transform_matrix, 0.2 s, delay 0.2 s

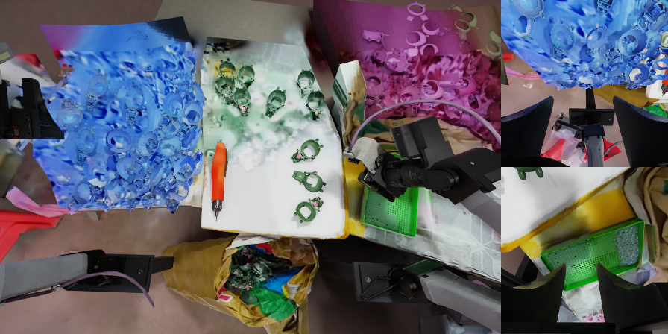R 247 -324 132, 27 12 -95, 84 -52 18, 45. L 276 448 311, 44 1 -90, 2 -100 0, 87. Camera 74 11 705, 34 1 -94, 3 -100 0
right matrix: 0.473 0.837 0.275 0.247 0.847 -0.518 0.119 -0.324 0.242 0.177 -0.954 0.132; gripper: 0.045
left matrix: 0.897 0.025 0.442 0.276 0.023 -1.000 0.010 0.448 0.442 0.001 -0.897 0.311; gripper: 0.087

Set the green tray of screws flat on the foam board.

right matrix: 0.734 0.586 0.343 0.250 0.583 -0.803 0.124 -0.390 0.348 0.109 -0.931 0.127; gripper: 0.037
left matrix: 0.896 0.025 0.443 0.276 0.023 -1.000 0.010 0.448 0.444 0.002 -0.896 0.311
